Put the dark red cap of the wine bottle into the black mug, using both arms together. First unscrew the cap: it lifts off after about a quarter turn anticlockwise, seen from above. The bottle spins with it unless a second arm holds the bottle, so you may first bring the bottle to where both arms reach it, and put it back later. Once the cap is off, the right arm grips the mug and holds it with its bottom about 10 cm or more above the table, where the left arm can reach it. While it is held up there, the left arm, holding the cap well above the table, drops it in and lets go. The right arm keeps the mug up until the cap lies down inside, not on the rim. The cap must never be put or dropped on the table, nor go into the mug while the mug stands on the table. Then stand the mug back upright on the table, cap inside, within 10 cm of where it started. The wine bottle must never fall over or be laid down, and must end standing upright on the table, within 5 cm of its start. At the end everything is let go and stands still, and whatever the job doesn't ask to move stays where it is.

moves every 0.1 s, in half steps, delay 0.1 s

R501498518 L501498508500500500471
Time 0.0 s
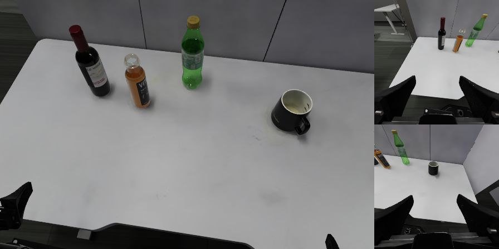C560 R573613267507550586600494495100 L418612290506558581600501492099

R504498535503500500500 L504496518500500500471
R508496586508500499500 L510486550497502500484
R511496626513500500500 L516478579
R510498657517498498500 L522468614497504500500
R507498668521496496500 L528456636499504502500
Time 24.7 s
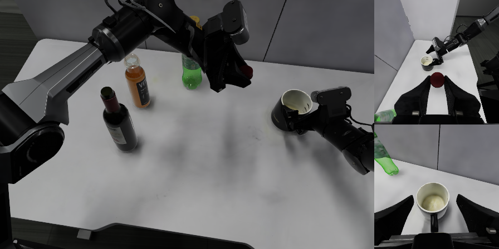C560 R578644355481549585597500522098 L532601342577563495494499400030

R494518528493502500500 L500494503
R497512518 L500494503
R497510510 L500494503
R499506504 L500494503
R499504502 L500494503
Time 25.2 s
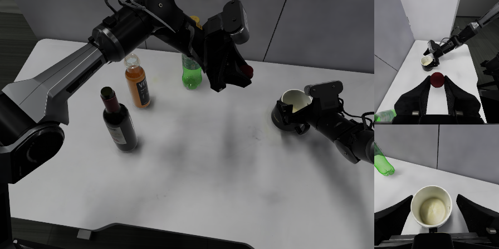C560 R577647360481551584598500521098 L532601343577563495494499400030

R500504500497500498460 L500494503
R498504499497500498460 L500494503
R501504498497500498460 L500494503
R501504498497500498460 L500494503
R502504497497500498460 L500494503
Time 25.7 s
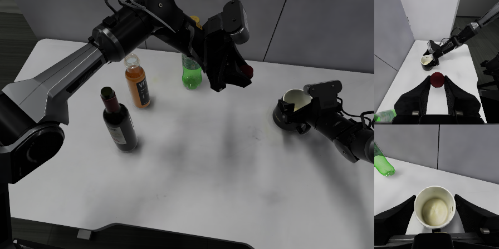C560 R576647360481552584598501521085 L532601343577563495494499400030

R504504498 L500496503
R504504498 L500496503
R501496496498502499490 L502496501
R499486494 L502496501
R493452492501506498490 L500496503
R487420490506508499490 L500496503
R452396481512500501490 L500496503
R416380475518490503490 L502496501
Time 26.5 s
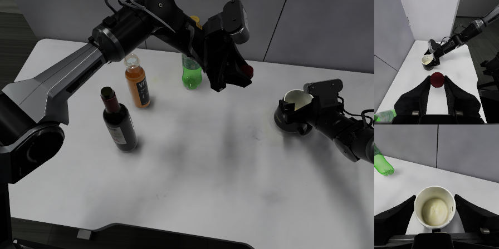C560 R576643358485554583598500518085 L532601343578563495494499400030

R388386466516480505490 L502496501
R377396458516474505490 L500496503
R375404454515472504490 L500496503
R373408453513472502490 L500496503
R381410456512474504490 L500496503
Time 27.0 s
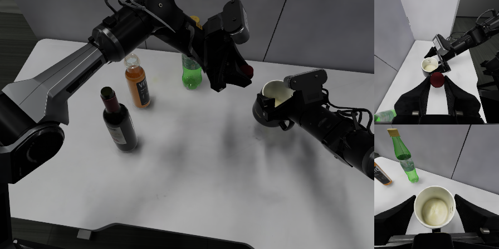C560 R554626351472548583595500532085 L532601343578563495494499400030

R388414456512476507490 L500496503
R408424463511480506490 L502496501
R426432469512484504490 L502496501
R452444481510488503490
R470450490510492503490
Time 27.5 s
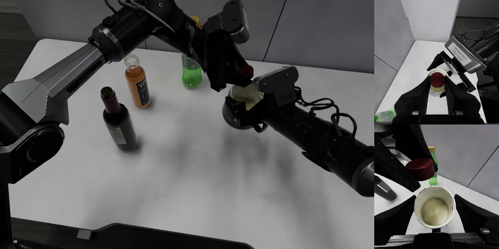C560 R534616343459545579589501545085 L532601343578563495494499400030

R485456496510496503490
R493456500510498503490
R494456501510500503490
R493458502510500503490
R493460502510498503490
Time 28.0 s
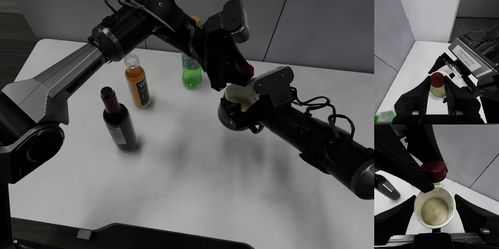C560 R532616342458545579588501547085 L532600343578562495494499400030

R495458504510498503490
R496458502510498503490
R496458502510498503490
R495458504510498503490
R495458504509500504490
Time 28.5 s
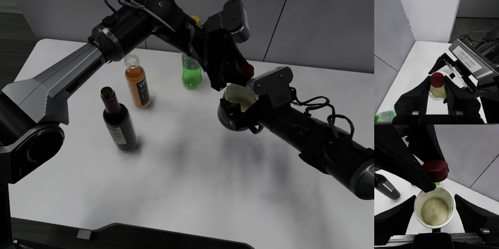C560 R532616342458545578588500547085 L532600343578562495494499400030

R496458505509500504490
R496458505510500503490
R496458502510498503490
R496460502510498503490
R496460502510498503490
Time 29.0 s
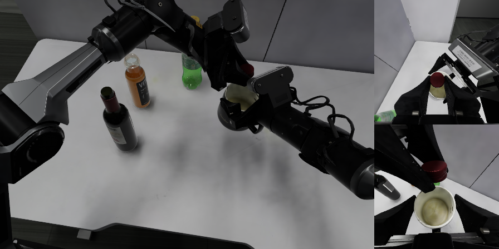C560 R532615342458545579588501547085 L532600343578562495494499400030

R496458502510498503490
R495458504510498503490
R495460504510498503490
R495458504510500503490
R496458505510500503490
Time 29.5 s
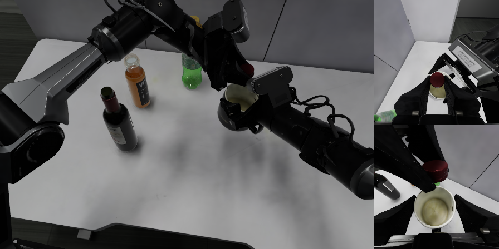C560 R532616342458546578588500547085 L532600343578562495494499400030

R498458503509500504490
R496458502509498504490
R495458504510498503490
R495458504512498504490
R496456505512498504490
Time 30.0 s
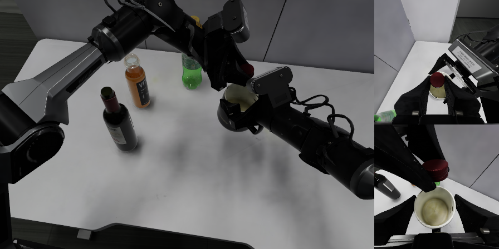C560 R532616342458546578588501547085 L532600343578562495494499400030

R496458505512498504490
R495458504510498503490
R493458502510498503490
R493458502511498506490 L500500500500500500518
R495458504511498506490 L500500500500500500518
R496458502509498504490 L500500500500500500515
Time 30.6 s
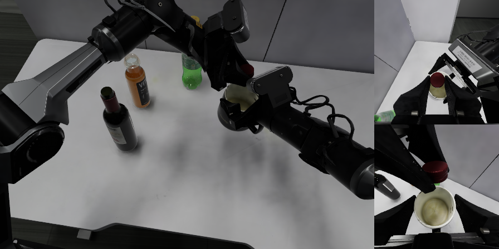C560 R532616342458546578588500547085 L532600343578562495494499400038

R495458504510498503490
R493460502510498503490
R495458504512498504490
R496456505512500504490
R496458505512500504490
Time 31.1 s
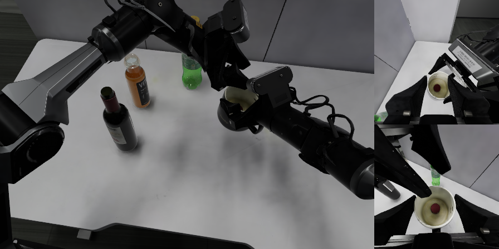C560 R532616342458546578588500547085 L532600343578562495494499400046

R496460502510498503490
R496460502510498503490
R496460502509498504490
R496460502509498504490
R494460501509498504490
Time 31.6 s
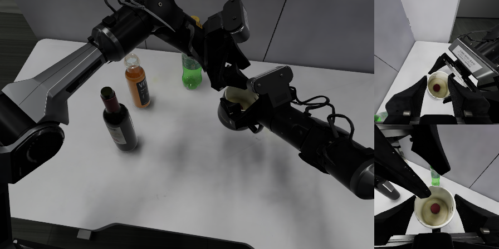C560 R532615342458545579588500547085 L532600343578562495494499400046

R493460502510498503490
R493458502510498503490
R496458502510498503490
R498458503509500504490
R498458503510498503490
R496458505510498503490
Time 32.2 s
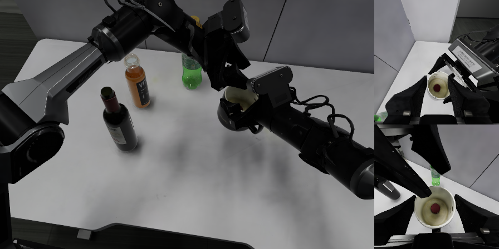C560 R532616342458546578588501547085 L532600343578562495494499400046

R495458504512498504490
R495458504511500506490
R495458504511500506490
R496460502510498503490
R496460502510498503490
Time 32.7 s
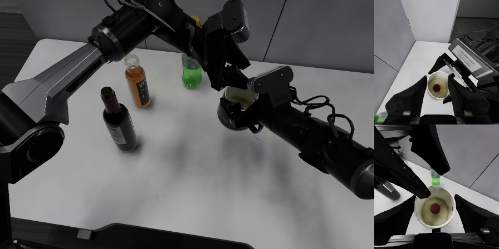C560 R532615342458545579588501547085 L532600343578562495494499400046

R496460502510498503490
R496460502510498503490
R496460502510498503490
R496460502510498503490
R496460502510498503490
R496460502510498503490
R496466502508498503490
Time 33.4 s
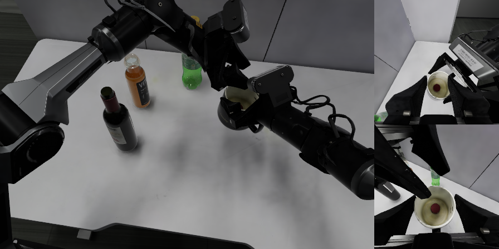C560 R532614342458544579588500547085 L532600343578562495494499400046

R494476501506498502490
R496488499
R497494500
R497494500
R497494500 L493500500
R497494500 L488500499500498500500
R509500504502502501490 L464498495499492502500
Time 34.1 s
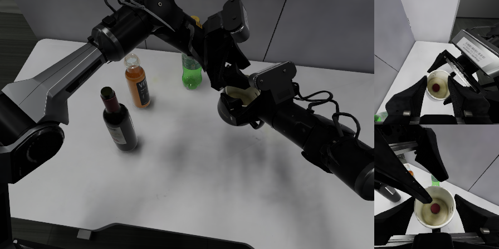C560 R531611343457542580588499547085 L532600343578562495495499400046

R520508510502504501490 L444498491500488503500
R553528522497510500490 L408496486500480503500
R583552532494516498490 L382494484502474501500
R610576540490520497490 L363496483500464503524
R621588542490522497490 L356498482502458504524
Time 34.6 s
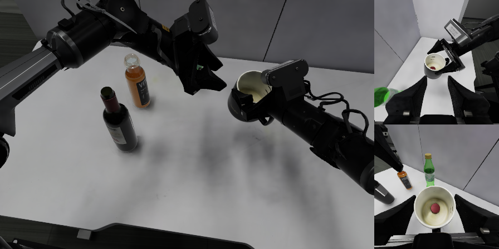C560 R540614347462542583591499542085 L515598340577563505508498400052

R623592542490522497490 L353500483502450504512
R622590541491522498490 L349504482501444506500
R615586540491520498490 L349508482498442506500
R606580542493518500490 L350512483498442506500
R578574533494512501490 L358516484498446506500
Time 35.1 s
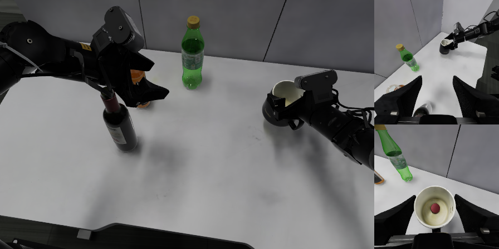C560 R566632355477550584596499527085 L485596336569564533544500410069

R552572524496508502490 L363518483498450506500
R525562514497504500490 L379520485498456506500
R508552509 L394522485498464503500
R502536504500500500490 L418522489498472503500
R499526502 L436522489498480503500
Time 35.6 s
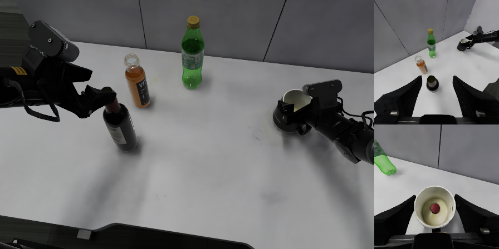C560 R575645358482553583598500521085 L459597333554565554571500429069

R497520500 L460518490498488503500
R497516500 L476518492498494503500
R497516498 L489516492
R498516496 L496516492
R498516496 L498514493
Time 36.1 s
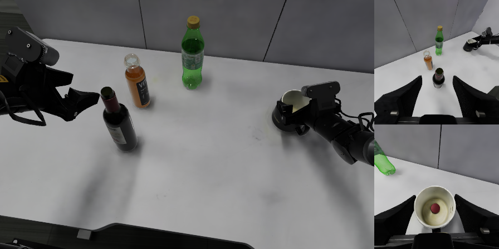C560 R575646359482552584598500521085 L452598333549565559577500436069

R498516496 L499512492
R498516496 L498512493
R498516496 L499512494
R499516494 L500514493
R499516494 L500514493
R498516496 L500514493
R498516496 L499514494
R498516496 L499514494
R498516496 L499512494
R498516496 L500512493
R498516496 L500514493
R498516496 L499514494
R498516496 L499512494
R498516496 L499512494
R498516496 L500512493
R498516496 L500512493
R499516494 L499512494
R499514494 L499514494
R499514494 L499514494
